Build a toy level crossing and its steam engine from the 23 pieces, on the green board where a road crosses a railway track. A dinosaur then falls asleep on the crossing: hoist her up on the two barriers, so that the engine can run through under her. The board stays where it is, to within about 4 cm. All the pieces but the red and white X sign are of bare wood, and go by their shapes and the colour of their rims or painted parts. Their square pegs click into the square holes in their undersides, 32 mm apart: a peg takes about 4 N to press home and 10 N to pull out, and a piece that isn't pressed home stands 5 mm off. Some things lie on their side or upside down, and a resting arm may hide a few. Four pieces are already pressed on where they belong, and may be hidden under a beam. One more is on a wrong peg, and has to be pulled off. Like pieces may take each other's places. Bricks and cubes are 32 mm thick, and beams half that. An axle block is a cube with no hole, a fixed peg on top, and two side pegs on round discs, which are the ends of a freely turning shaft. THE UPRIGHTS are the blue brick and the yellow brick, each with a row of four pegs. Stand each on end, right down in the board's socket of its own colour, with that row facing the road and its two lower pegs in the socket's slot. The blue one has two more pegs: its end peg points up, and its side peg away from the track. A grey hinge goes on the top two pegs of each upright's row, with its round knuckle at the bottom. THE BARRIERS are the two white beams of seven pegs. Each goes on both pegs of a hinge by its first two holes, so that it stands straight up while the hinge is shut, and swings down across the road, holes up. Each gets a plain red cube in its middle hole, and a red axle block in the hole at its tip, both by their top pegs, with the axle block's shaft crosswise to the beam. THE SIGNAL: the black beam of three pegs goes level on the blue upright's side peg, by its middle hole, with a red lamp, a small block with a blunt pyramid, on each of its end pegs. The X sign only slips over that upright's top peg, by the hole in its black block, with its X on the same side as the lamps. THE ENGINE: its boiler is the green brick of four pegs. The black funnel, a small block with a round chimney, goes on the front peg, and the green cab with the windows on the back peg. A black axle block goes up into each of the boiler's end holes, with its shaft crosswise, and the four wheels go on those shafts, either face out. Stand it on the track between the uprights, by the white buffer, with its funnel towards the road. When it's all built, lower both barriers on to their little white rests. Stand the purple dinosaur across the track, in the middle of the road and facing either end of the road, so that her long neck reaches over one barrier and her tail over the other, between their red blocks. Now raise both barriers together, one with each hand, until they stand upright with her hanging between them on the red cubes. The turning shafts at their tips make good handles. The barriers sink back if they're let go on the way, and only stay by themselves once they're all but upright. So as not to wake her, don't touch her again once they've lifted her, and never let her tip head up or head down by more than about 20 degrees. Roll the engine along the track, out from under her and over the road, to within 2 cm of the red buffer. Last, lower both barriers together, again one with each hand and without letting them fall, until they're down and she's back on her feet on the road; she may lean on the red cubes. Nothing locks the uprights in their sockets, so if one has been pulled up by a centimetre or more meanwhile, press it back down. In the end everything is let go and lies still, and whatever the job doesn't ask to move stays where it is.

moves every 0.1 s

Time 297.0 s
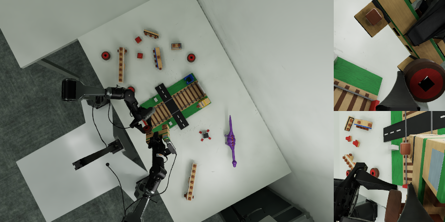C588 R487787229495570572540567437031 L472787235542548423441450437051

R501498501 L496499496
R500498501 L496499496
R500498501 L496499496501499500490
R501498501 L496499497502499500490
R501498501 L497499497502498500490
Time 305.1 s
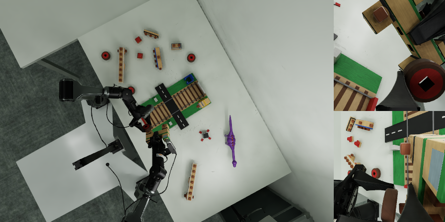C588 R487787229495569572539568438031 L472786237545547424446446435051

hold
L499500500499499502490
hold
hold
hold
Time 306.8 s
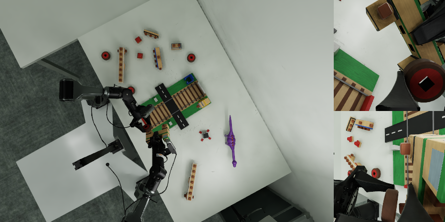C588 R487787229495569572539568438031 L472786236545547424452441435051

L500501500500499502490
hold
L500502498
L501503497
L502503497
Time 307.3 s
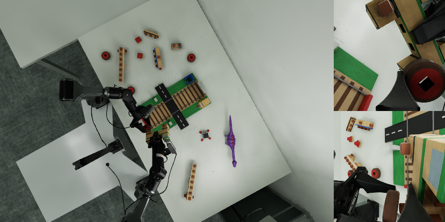C588 R487787229495569572539568438031 L472787236544548424453440435051

L502504497
L502503498
L501502499
L500501499499499500490
L499500498
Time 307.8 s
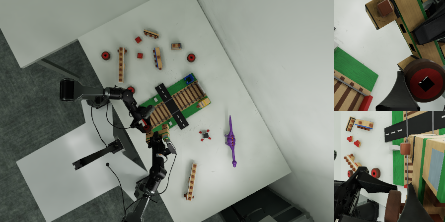C588 R487787229495569572539568438031 L472787235545548424453440435051

L499501497
L498501496
L497500495
R500498501 L496499495
R500498501 L496499496
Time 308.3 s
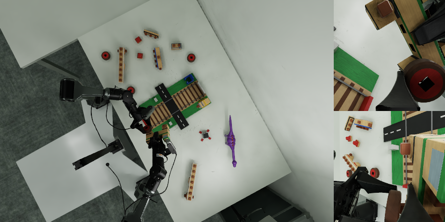C588 R487787229494570572539567438031 L472787235545549425454441434051

R500498502 L496499496
R501497502 L497498497
R501498502 L496498497
R501498502 L497498497500499500490
R501498502 L497498497501499500490
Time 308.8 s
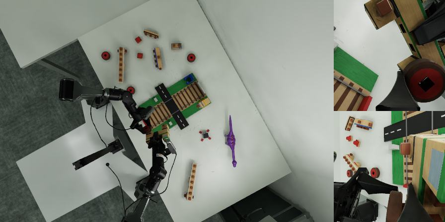C588 R487787229494569572539568438031 L472787234546549426454441433051

R501498501 L498499498502499499490
L498499498503499499490
L498500498504499499490
L498500498504499500490
L499500498504499500490
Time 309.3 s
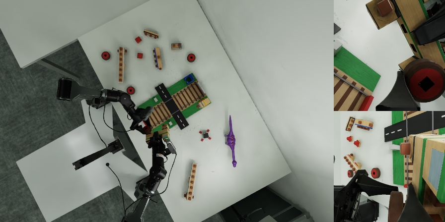C588 R487787229494569572539568438031 L472787234549551429457444429051

L499500499504499499490
L499500499505499499490
L500500499505499499490
L500500499505498499490
L501501499506498499490
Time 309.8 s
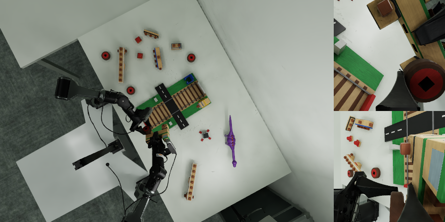C588 R487787229494569572539568438031 L472787234552554434459447425051

L502501499506498499490
L502501500506498499490
L502501500505499499490
L501500500503500499490
hold
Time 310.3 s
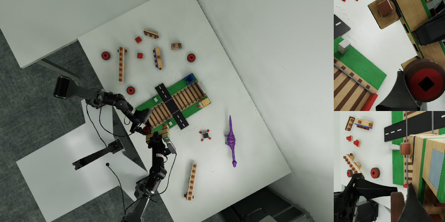C588 R487787229494570572539568438031 L472788234553557438461451422051

hold
hold
R500497502 L501502499
R500494503502501501490 L501504498502501500490
R500493504503502501490 L500506498
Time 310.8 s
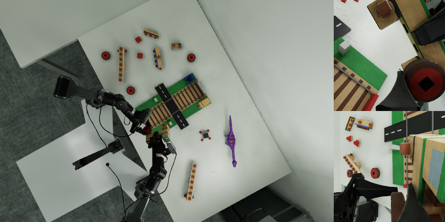C588 R487787229495569572540567438031 L472788233554557438461452421051

R499491505503502502490 L500508497
R498489505504502502490 L499509495501501502490
R497490505504502502490 L498509495500502503490
R497491504503501502490 L498509496500502503490
R498491504503501502490 L497509496500502503490
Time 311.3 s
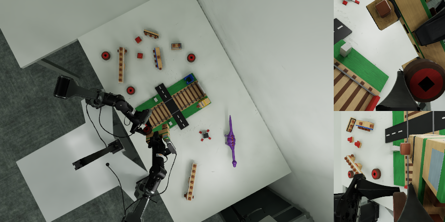C588 R487786229495569572539568438031 L473788233555557439460454421051

R498491504503501502490 L497509496500502503490
R498492504503501502490 L497509496499501504490
R498491504503501502490 L497509496499501504490
R498492504503501502490 L497508496500501503490
R498492504503502502490 L497508496500502503490
R498492504503501502490 L497508497500502503490
R497492504503501502490 L497508497500502503490
R498492504503501502490 L497508496500502503490
R498492504503502502490 L497508496500502503490
R498492504503501502490 L497507497500502503490
R498492504503502502490 L497507497500502503490
R497492504503501502490 L497507496500501503490
R498492504503502502490 L497507497500501503490
R498495502502501502490 L497505498499501503490
R498498501501500502490 L496503500499501503490
R499500500500500501490 L496501501
R499502499 L496499502
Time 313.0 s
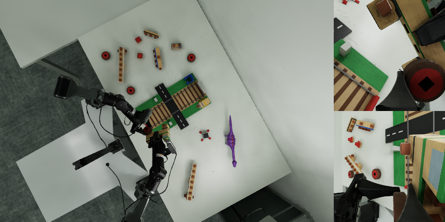C588 R487786230495569573539568438031 L473788233554557439461453421051

R499504498499500500490 L496497503500501501490
R500505497 L496497503
R500505497 L496497503
R500505496 L497498502
R501505496 L497498502
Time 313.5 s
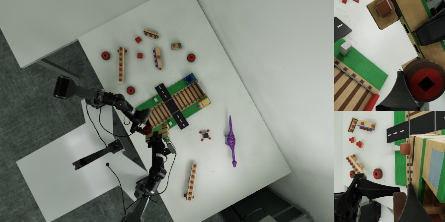C588 R487786230495568573538569439031 L472787234554558439460453421051

R501505496 L498498502
R501505496 L498498502
R501505496 L498499502
R501505497
R501505497
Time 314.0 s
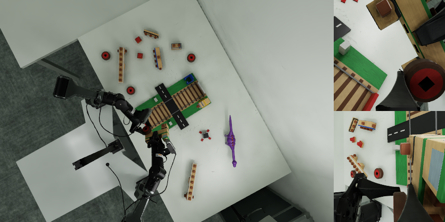C588 R486786230494568573538569439031 L472787234553558438460453422051

R502505497
R502505497
R502505498
R502505498
R502504498
R502504498
R502504498
R501503498
R501503498
R501503498
R501503498
R501503498
R501503498
R501503498
R501503498
R501503498 L501502498
R501503498 L502505496
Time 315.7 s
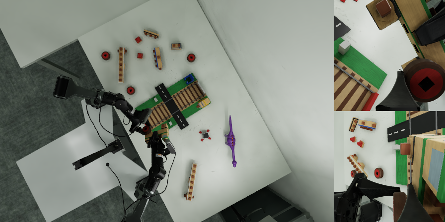C588 R486786230494568573538570439031 L472787234553558438460452422051

R501503498 L502505496500500500517
R501503499 L503504498500499500517
R502502499 L503503498500499500515
R495497503 L504501498
R493496504501499503490 L505501499
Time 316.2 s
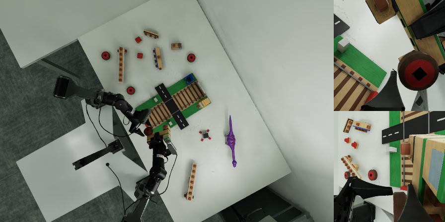C588 R488788228497570572541566437031 L471788233552558438460452422067

R494496504500499503490 L505500499
R495496504500500503490 L505501500
R495497503500500503490 L498494507
R496499501 L491487516
R498500500 L486484526502499501500
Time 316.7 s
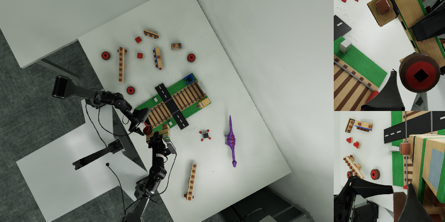C588 R487787229495569572539567437031 L470786236553558438460452421067

L482483532504499502500
L483496536509499505500
L484507538512497507500
L487513534512497507500
L488517534512496508509
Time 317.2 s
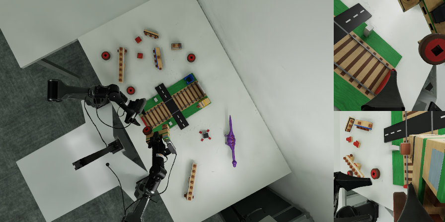C588 R487787229495570572539568437031 L464787249550568447466459415069

L487519536512495508509
L487519536512495508505
L485521536512494509500
L483523537512494510500
L483523535512494510500
